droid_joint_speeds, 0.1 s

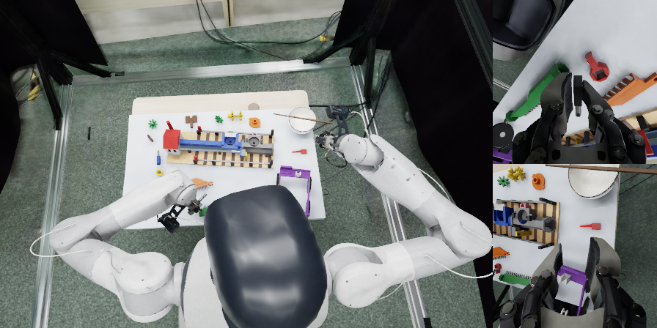R joints 36 -12 -43 -118 32 32 34, 458 -270 204, 55 30 -78, -1 -93 -36, 29. L joints 48 -35 -20 -122 -154 -14 84, 266 201 57, -7 -1 -100, 72 69 -6, 10. Camera 9 16 1235, 33 -2 -94, -5 -100 0

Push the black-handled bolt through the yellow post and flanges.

[0.00, 0.00, 0.00, 0.00, 0.00, 0.00, 0.00, 0.77, -0.16, -0.20, 0.09, 0.11, 0.07, 0.61, 0.08, 1.00]
